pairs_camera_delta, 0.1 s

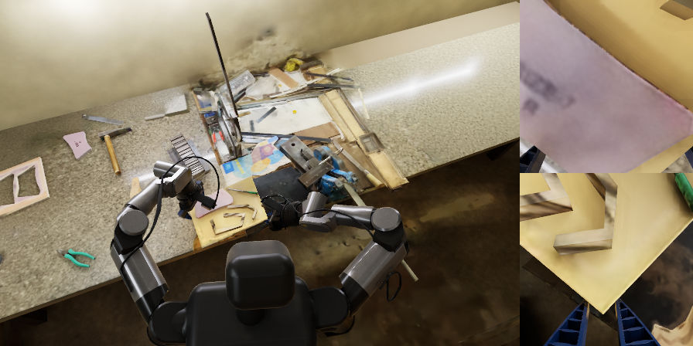R 32 189 1300, -55 20 81, 41 -78 47, 22. L -266 143 1324, 15 52 84, -39 81 -44, 101. Camera 1255, -1 -52 -86

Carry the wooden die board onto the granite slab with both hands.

R: position x=-33 y=-2 z=-15 rotation rx=+1.1 ry=-3.4 rz=-0.4 grip=-5 | L: position x=+8 y=+3 z=-4 rotation rx=-0.5 ry=+2.9 rz=-0.1 grip=-1
